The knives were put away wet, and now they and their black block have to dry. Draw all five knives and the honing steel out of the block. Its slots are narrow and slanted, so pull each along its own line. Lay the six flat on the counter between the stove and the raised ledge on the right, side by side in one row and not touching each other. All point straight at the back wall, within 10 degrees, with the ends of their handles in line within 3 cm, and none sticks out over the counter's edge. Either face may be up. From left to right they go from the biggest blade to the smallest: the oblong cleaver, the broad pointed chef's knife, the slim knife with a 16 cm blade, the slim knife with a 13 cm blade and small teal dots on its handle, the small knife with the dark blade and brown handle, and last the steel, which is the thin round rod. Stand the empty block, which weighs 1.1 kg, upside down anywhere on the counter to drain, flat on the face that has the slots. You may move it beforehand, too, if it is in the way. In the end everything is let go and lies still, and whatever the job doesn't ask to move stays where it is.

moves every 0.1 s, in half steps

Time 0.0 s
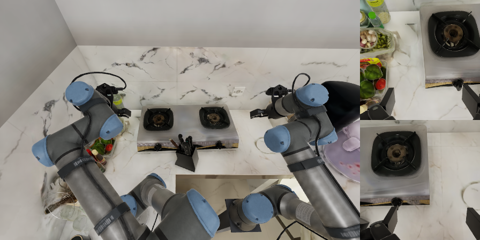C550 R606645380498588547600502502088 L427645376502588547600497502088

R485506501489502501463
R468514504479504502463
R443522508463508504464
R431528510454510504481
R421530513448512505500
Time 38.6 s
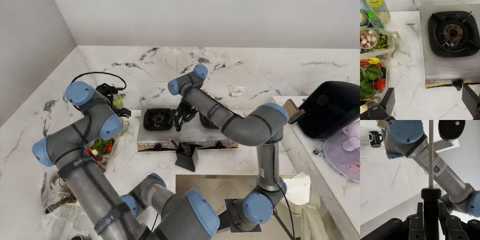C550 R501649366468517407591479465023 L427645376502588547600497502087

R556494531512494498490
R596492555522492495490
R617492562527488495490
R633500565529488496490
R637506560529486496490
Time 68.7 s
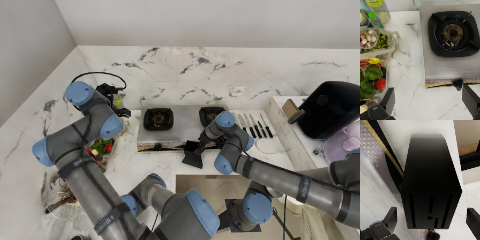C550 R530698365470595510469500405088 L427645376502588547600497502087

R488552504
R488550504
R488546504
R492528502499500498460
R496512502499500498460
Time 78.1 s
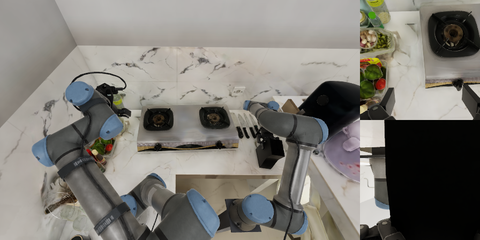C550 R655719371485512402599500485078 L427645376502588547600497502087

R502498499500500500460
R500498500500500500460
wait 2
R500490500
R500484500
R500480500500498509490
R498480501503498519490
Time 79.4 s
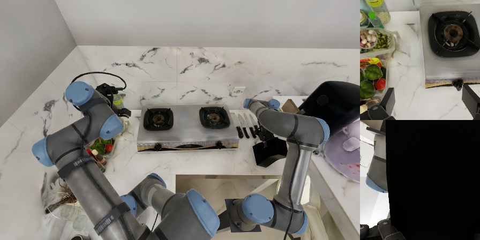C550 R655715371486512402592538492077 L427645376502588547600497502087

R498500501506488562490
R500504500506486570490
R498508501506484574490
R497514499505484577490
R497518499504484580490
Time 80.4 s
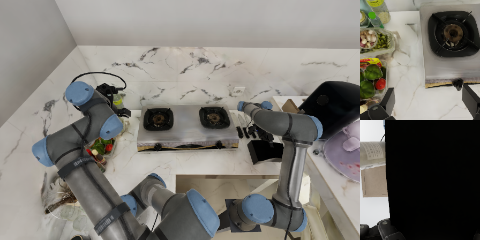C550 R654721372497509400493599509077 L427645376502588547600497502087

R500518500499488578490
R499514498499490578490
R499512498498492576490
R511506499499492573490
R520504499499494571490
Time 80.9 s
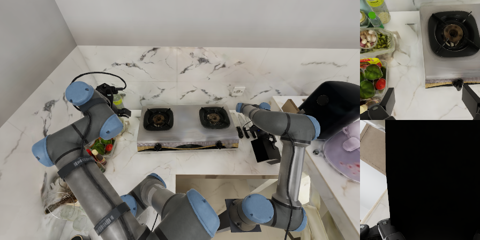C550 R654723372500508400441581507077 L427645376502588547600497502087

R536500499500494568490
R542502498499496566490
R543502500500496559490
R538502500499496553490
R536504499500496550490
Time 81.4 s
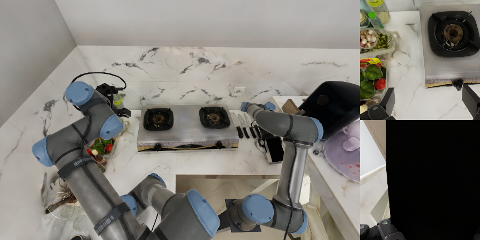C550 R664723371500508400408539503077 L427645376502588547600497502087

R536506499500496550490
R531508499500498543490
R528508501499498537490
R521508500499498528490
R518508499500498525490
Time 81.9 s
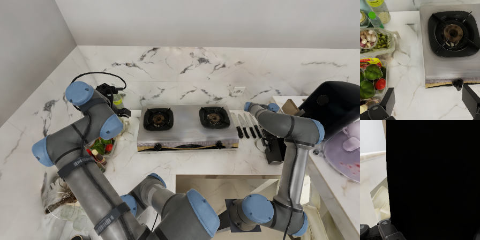C550 R670724372499508400400509501077 L427645376502588547600497502087

R513506500499498519490
R513506500501498518490
R508508502499498510490
R503508505
R501508506
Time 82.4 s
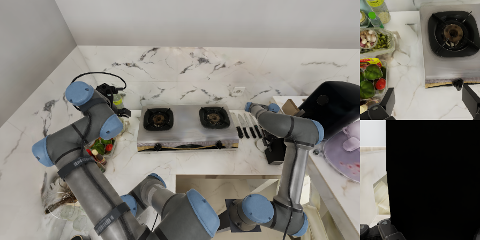C550 R672726372500507400400500500077 L427645376502588547600497502087

R499506503
hold
hold
hold
R500502500500500500514
R500502500500500500511
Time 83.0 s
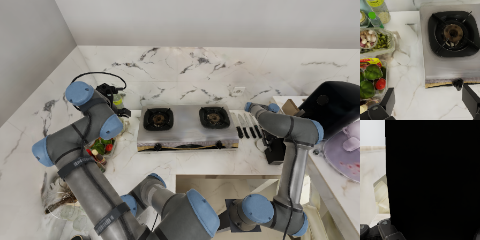C550 R672726372500508400400500500079 L427645376502588547600497502087

R500502500500500500511
R500500500500500500507
R501494531
R500488564
R499480596
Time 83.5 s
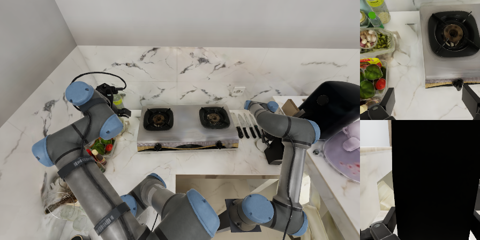C550 R672725379500507400400500500088 L427645376502588547600497502087

R497472599
R477440592500494500500
R455412581500488500500
R425390547500478500500
R409384522503472501500
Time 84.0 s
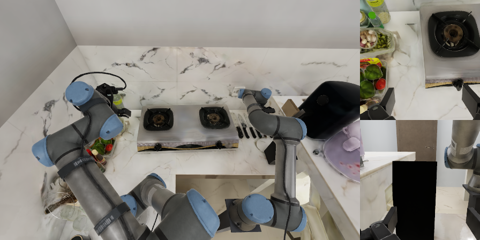C550 R663708397509507401400500491088 L427645376502588547600497502087

R392388501503468501500
R386396504502466499500
R376414506500466500500
R370424507500466500500
R359442508500466500500
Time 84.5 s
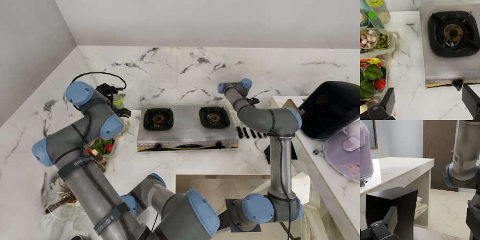C550 R635688398535507407406500465088 L427645376502588547600497502087

R355452510500466500500
R355464510500468500500
R360468510501470502500
R387476506502476499500
R414480505502482499500
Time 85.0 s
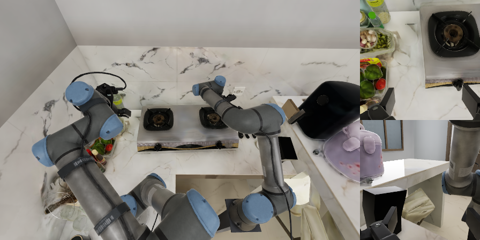C550 R605681400556507418417500444088 L427645376502588547600497502087

R456488503502492499500
R480492501
hold
hold
hold
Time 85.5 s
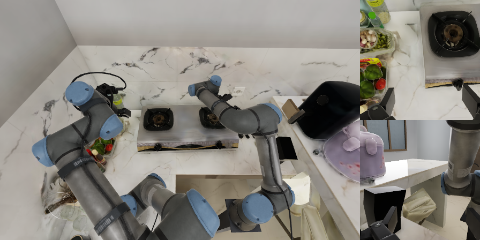C550 R601680400558507419419500442088 L427645376502588547600497502087

hold
hold
hold
hold
hold
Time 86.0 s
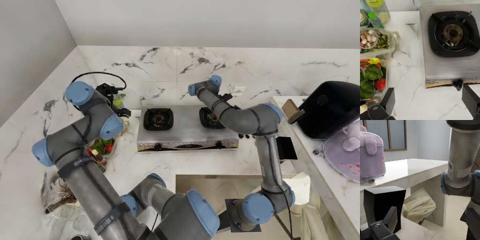C550 R601680400558508419419500442088 L427645376502588547600497502087

hold
hold
hold
hold
hold
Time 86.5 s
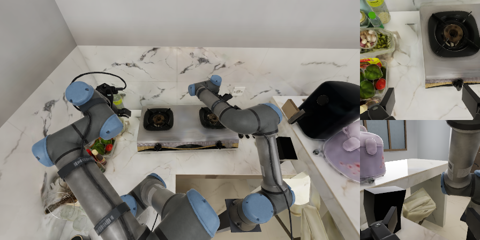C550 R601680400558508419419500442088 L427645376502588547600497502087

done
